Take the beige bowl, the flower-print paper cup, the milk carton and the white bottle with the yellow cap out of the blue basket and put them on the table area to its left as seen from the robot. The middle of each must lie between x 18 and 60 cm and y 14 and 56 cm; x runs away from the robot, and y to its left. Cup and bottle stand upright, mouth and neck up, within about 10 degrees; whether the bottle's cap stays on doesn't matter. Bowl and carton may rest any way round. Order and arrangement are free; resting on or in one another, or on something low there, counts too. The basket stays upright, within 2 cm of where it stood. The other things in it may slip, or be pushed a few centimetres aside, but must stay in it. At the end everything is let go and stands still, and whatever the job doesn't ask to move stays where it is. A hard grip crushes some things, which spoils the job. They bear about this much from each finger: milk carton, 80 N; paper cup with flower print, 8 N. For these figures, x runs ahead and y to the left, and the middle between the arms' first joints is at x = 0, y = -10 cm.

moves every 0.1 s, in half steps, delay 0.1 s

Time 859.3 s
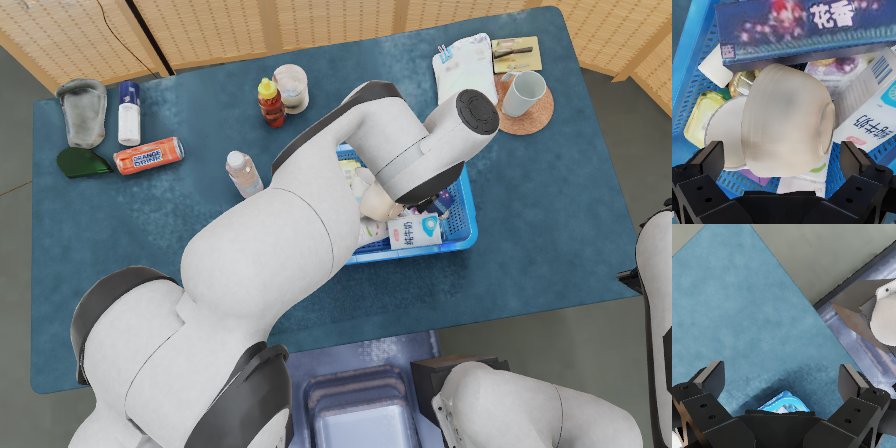C575 R612666286500600500448500414085e564607176 L528713328478597503561516422085e465602248

L500530500
L500528500
L500524500
L500520500
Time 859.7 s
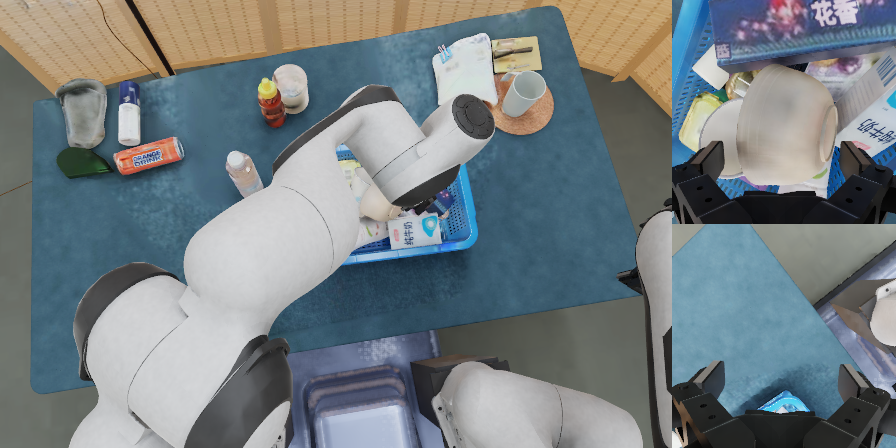C575 R612666286500600500448500414085e564607176 L527716328478597503561516422085e465603249

L502514500
L502510500
L502508500
L502508500
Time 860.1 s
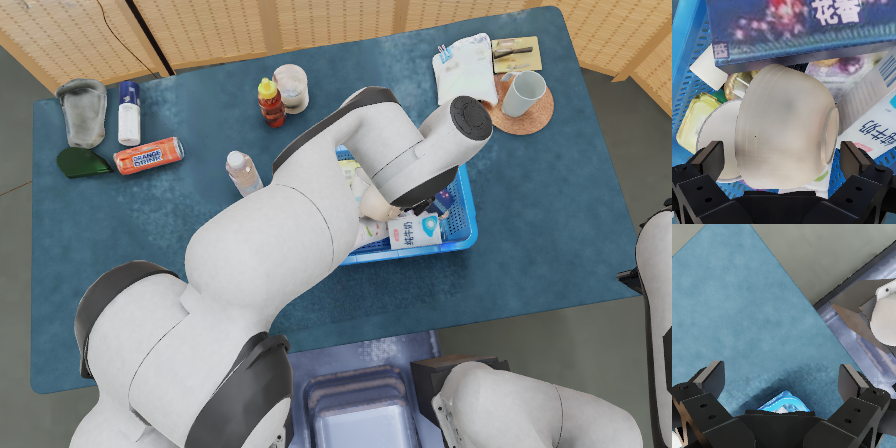C575 R612666286500600500448500414085e564607176 L527717328478597503561516422085e465603250

L502508500
L502508498
L500506498
hold
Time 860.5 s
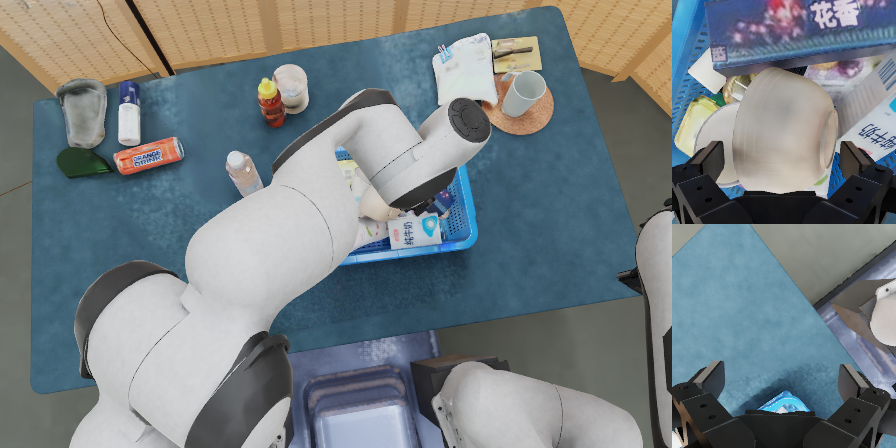C575 R612666286500600500448500414085e564607176 L527718328479598504561516422085e465603250

hold
hold
hold
L498498500500500498460
L498498500500500498460
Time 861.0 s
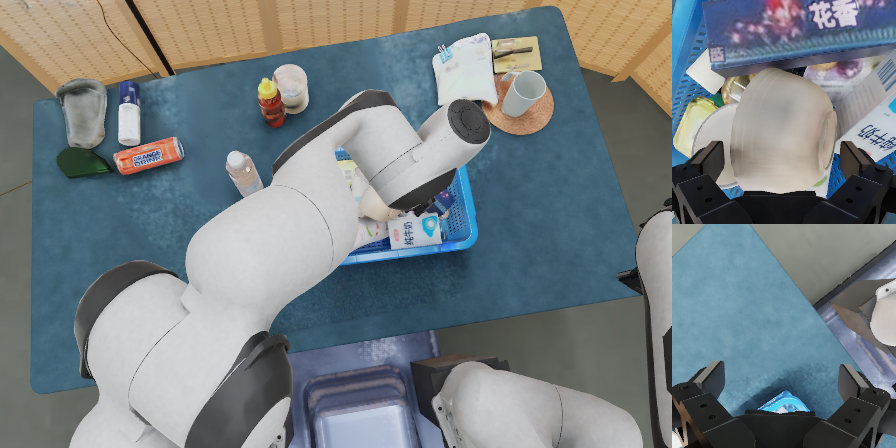C575 R612666286500600500448500414085e564607176 L528718328479598504561516422085e465603250

L498498500500500500460
L496498499500500500473
L496498499500500500477
L496498499500500500477
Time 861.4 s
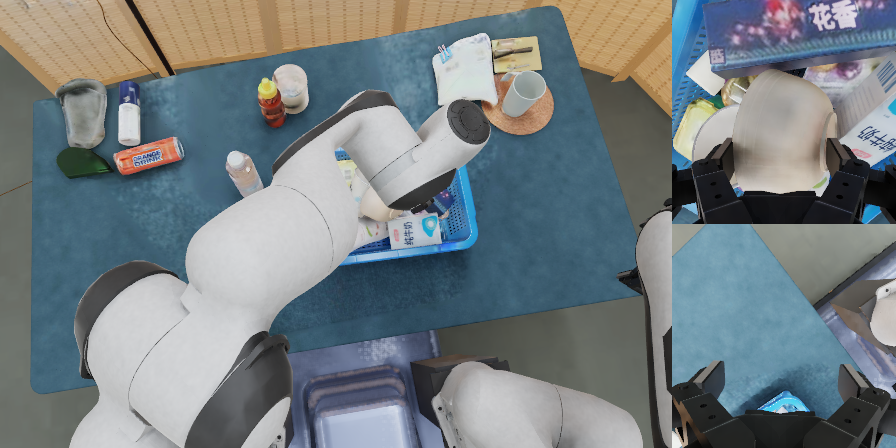C575 R612666286500600500448500414085e564607176 L528718328480598504561516422065e465603249

L496498499500500500477
L496498499
L496498499
L496498499
L496498499
L501472494
L507446487
L509414484
L515388476
L512366472
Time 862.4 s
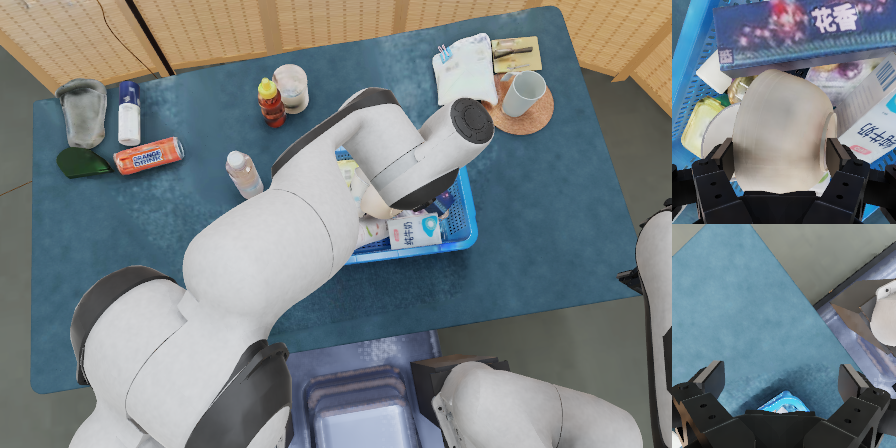C575 R612666286500600500448500414085e564607176 L528712329479598506561518423065e465601246

L510358471495502497490
L484374470485504491490
L457396471478504485490
L430432472473506482490
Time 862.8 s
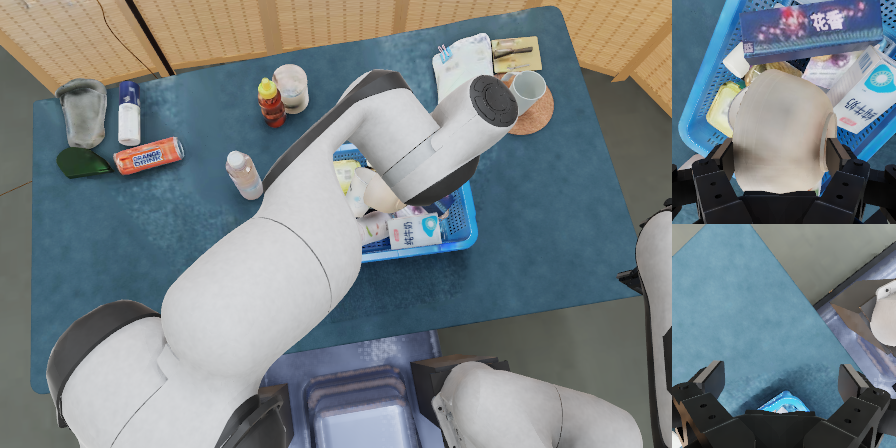C575 R612666286500600500448500414085e564607176 L527695327479598506561518423065e464597238

L416458473471506480490
L420480472473506480490
L421490468473506480490
L422490464474506478490
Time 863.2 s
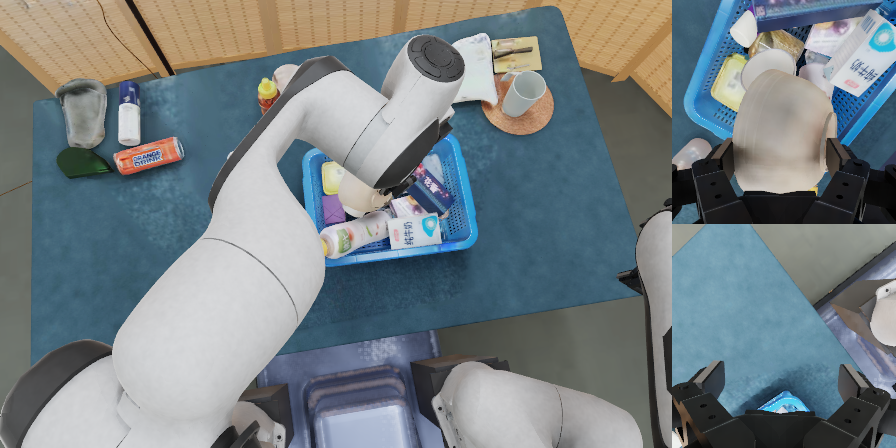C575 R612666286500600500448500414085e564607176 L514689326487599495560505420065e460594231

L430488463474506478490
L428486463476506479490
L427486465476508477490
L435486467476508477490
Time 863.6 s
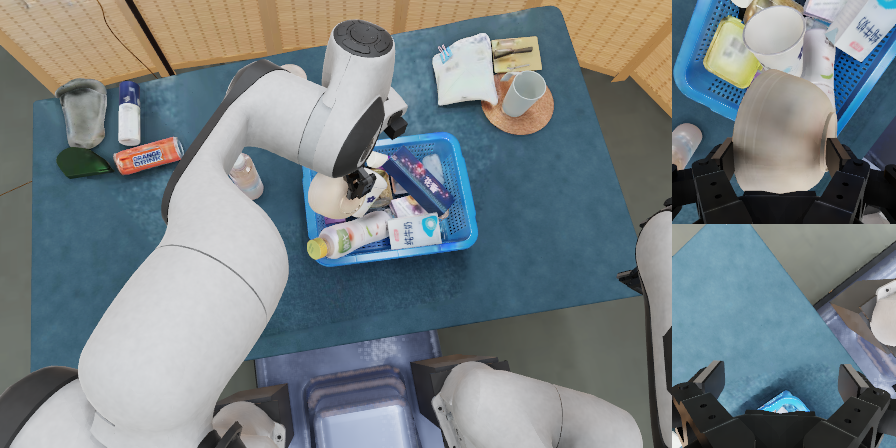C575 R612666286500600500448500414085e564607176 L500690324493599484559491420065e458592228

L433490468476508477490
L433492468475506474490
L441494470476506475490
L440498472477506473490
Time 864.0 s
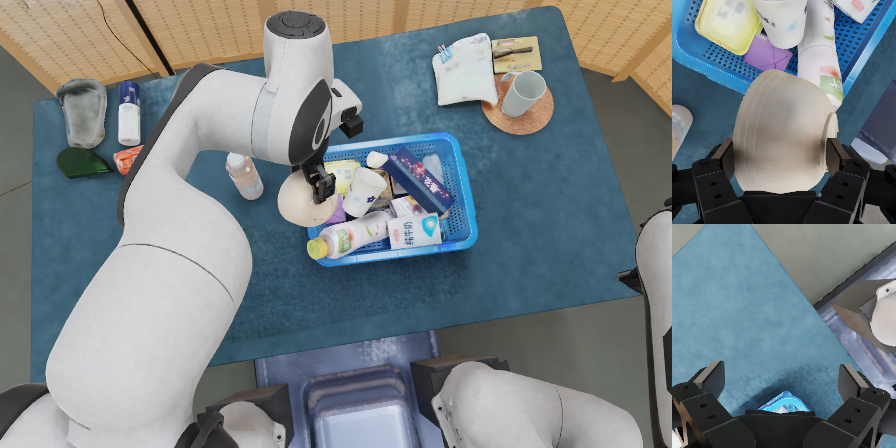C575 R612666286500600500448500414085e564607176 L486691321500596474556478420065e455592227

L440502474477506473490
L447504477477506473490
L449510482477506473490
L450516486477506471490
